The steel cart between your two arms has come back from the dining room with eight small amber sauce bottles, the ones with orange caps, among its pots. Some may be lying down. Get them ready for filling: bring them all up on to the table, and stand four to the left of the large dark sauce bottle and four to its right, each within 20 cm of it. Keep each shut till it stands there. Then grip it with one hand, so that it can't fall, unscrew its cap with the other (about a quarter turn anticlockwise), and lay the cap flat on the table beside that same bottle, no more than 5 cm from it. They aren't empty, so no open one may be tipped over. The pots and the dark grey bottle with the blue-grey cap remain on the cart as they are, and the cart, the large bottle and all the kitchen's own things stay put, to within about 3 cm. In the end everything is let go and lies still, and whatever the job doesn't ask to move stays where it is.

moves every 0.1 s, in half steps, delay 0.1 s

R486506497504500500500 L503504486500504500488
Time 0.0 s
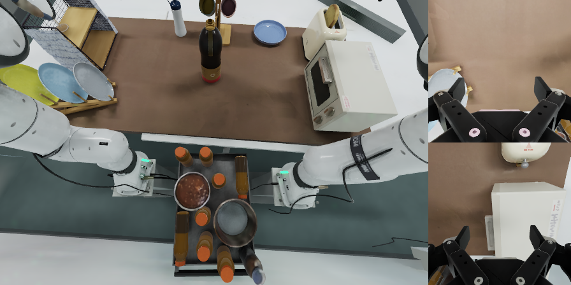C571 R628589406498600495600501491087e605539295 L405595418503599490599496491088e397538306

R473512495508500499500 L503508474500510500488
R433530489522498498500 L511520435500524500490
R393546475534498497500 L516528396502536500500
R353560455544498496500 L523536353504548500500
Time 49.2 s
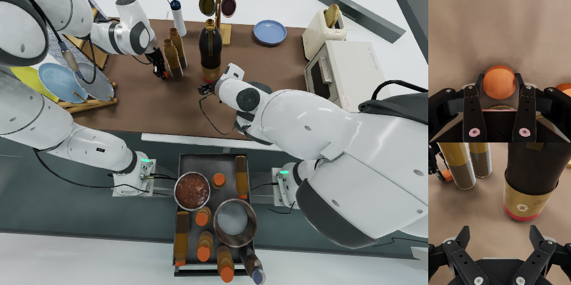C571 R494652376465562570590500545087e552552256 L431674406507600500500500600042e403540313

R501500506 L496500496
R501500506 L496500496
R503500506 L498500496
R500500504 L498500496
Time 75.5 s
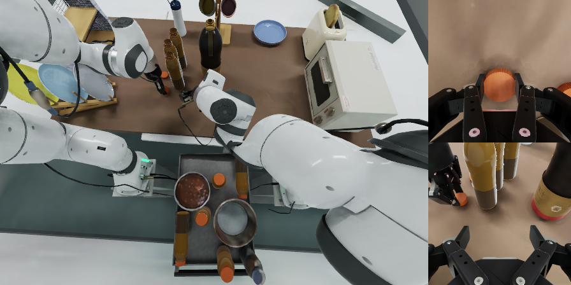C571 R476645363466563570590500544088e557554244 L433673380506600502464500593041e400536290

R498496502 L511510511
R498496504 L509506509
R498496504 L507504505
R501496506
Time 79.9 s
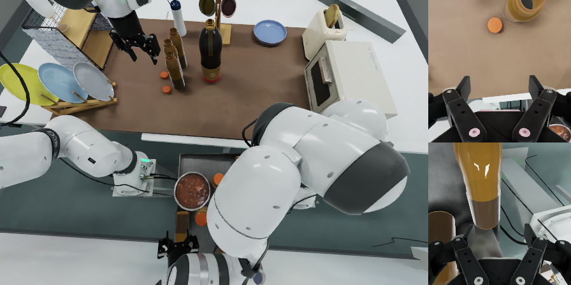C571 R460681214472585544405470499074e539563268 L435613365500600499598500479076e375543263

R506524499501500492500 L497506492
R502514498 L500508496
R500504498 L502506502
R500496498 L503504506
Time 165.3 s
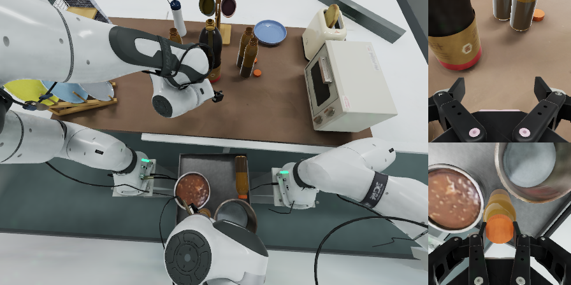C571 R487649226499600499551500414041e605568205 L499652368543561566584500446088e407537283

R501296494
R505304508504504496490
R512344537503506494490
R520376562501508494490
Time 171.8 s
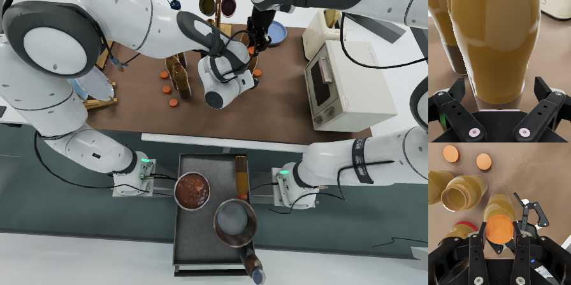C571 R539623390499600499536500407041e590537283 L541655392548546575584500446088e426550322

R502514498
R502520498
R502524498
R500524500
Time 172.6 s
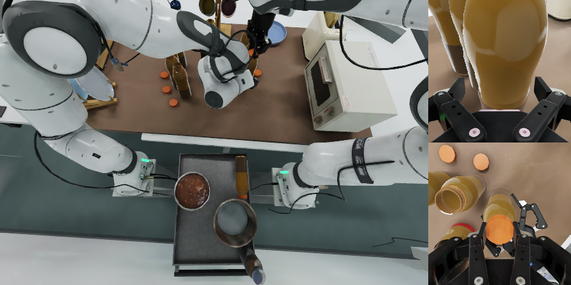C571 R540625389500600498536498407041e590537283 L541655392548546575584500446088e426550322

R497512506504500500519
R497512506504500500519
R496510504502500500519
R496508500500500500512
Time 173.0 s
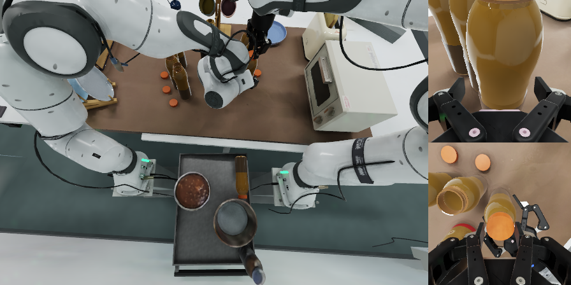C571 R540625390500600500536500407059e590537283 L541655392548546575584500446088e426550322

R498508498
R498508498
R498508498
R498506500
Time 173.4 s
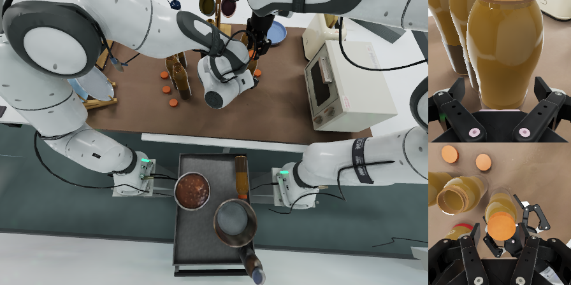C571 R540626389500600500536500407060e590537283 L541655392548546575584500446088e426550322

hold
hold
hold
R500498502500500500460 L502500500500500500460
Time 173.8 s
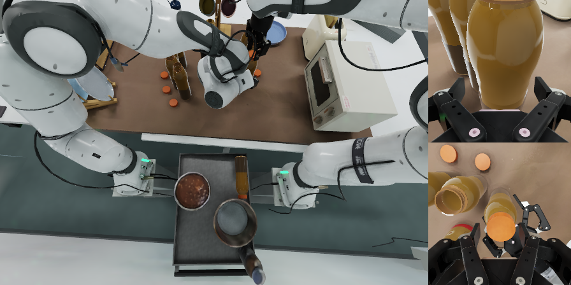C571 R540627389500600500536500407060e590537283 L541655392548546575584500446088e426550322

R500498502500500500460 L502500500500500500460
R500496500500500500460 L502500500500500500460
R498496500500500500460 L500500500500500500460
R500498500500500500460 L500502502500500500460
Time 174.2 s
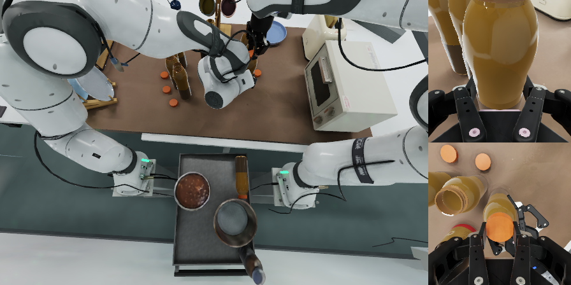C571 R540627389500600500536500407041e590537283 L541654392548546575584500446060e426550322

R500496500500500500460 L500500502500500500460
R500496500500500500460 L500500502500500500460
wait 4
R500496500500484500490 L500502502
R500494500500468500490 L500504502
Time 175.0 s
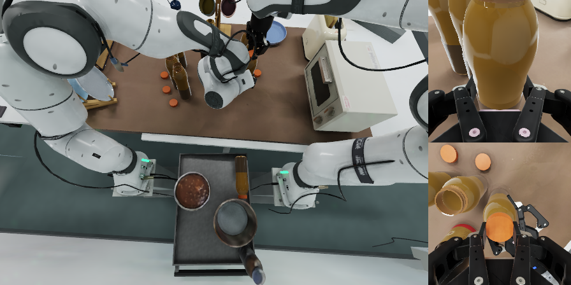C571 R540627389500600500536500407041e590537283 L541654392548546575584500446060e426550322

R500496500500438500490 L500504502
R500496500500414502490 L500504500
R500496500500392502490 L500504500
R500496500500380502490 L500504500
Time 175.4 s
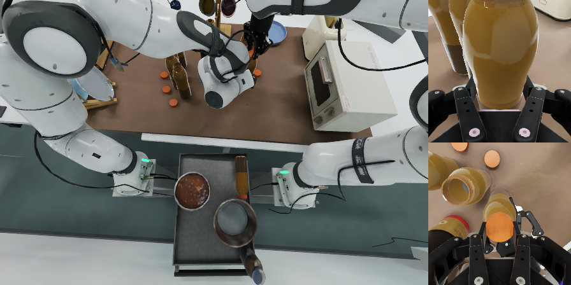C571 R540627389500600500567500426041e590537283 L541654392548546575584500446060e426550322

R500496500500376500490
R500496500500376500490
R500496500500382500490 L502504500
R498496500498388500490
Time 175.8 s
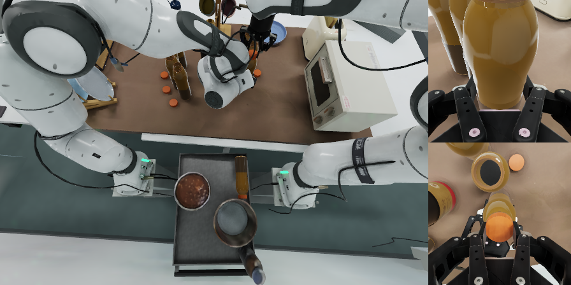C571 R540626389500600500598500479041e590537283 L541654392548546575584500446060e426550322

R498496502498400500490
R498498502498408500490
R498500500498414502490 L502504500
R498502500498418502490 L502504498
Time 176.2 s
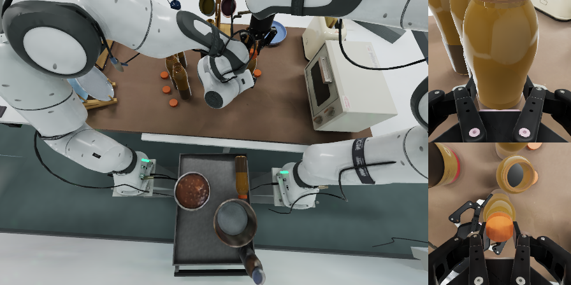C571 R540626390501600501596499527041e590537283 L541655392548546575584499446060e426550322

R498504500498424502490 L502504498
R498504500498430502490 L502504498
R498500500498448502490 L502504498
R498494500498462502490 L502504498
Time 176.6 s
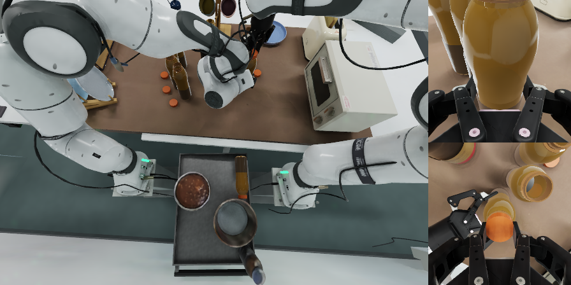C571 R540625389500600500582500558041e590537283 L541655392548546575584500446060e426550322

R496486500498478502490 L502504498
R498482498498486502490 L502504498
R496478498498490500490 L502504498
R498476498498492502490 L502504498
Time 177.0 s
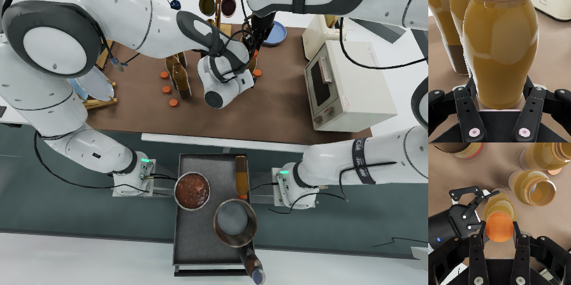C571 R540624390500600500577500564041e590537283 L541655392548545575584499446060e426550322

R498476498500494502490 L502504498
R500476496498494502490 L502504498
R503482494498494500490 L502504500
R505488491496494500490
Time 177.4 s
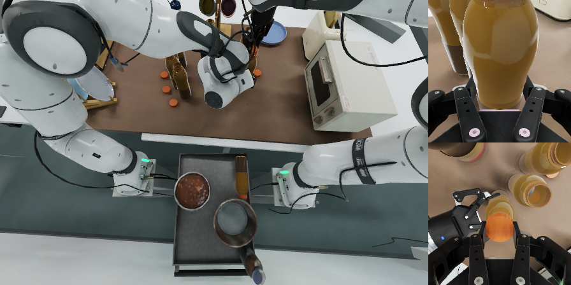C571 R539621391500600501577499564041e590537283 L541654392548545575584500446060e426550322

R507492491496496500490
R507496491496496500490
R507498491
R507498491
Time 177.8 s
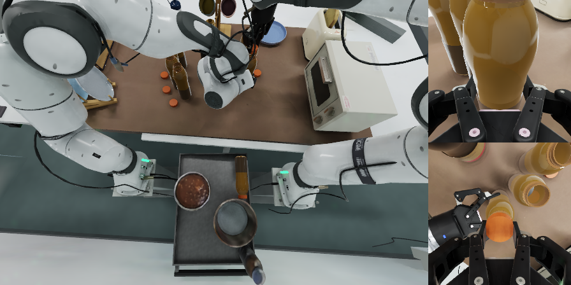C571 R539620390500600501577499564041e590537283 L541655392548545575584500446060e426550322

R505498491
R503498494
R499498494
R498498496
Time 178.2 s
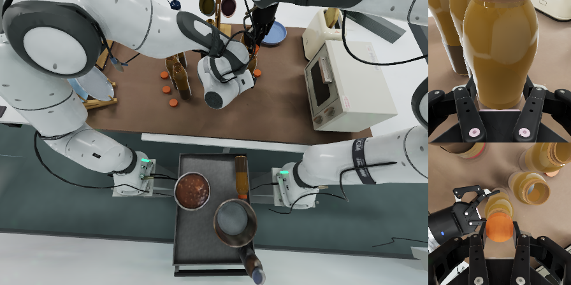C571 R540620390501600500576500566041e590537283 L541655392548545575584500446060e426550322

R498498496
R498498496
R498498496
R500498496
hold
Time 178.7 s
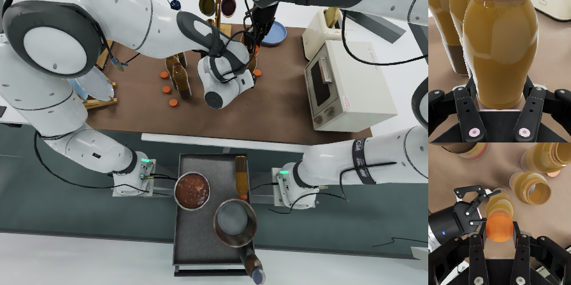C571 R539620390500600499575501566041e590537283 L541655392548545575584500446060e426550322

hold
hold
hold
hold
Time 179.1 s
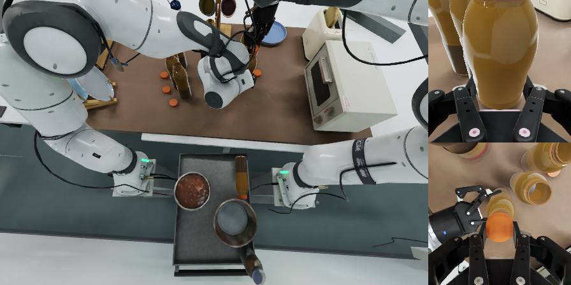C571 R539620390500600500576501565041e590536283 L541655392548545575584500446060e426550323

hold
hold
hold
R514502495 L502504498500500500528
R525502489 L502504498500500500528
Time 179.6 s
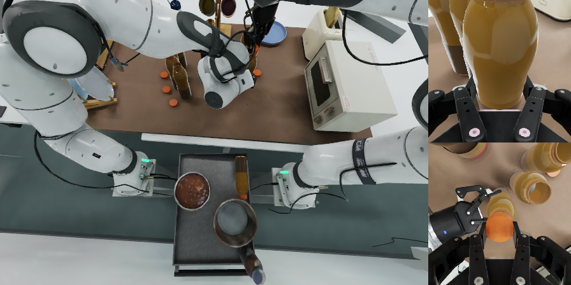C571 R540619389500600499576501566041e591536282 L541655392548545575584500446060e426551323

R558502474502500502490 L492504485500500500528
R587500461 L483498476500500500520
R600508454504502502490 L458480446500500500507
R602516453506502501490 L433464414500498502500
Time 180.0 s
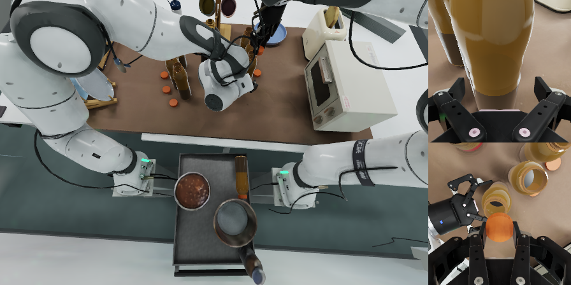C571 R548619386498600498575503566041e591536276 L541660388549548573583499445088e426550322

R577546462506502501490 L402444387494498505500
R552576475508502503490 L371422374491496509500
R527618487506502503490 L351396397489494511500
R512650497506502503490 L336378428491494513500
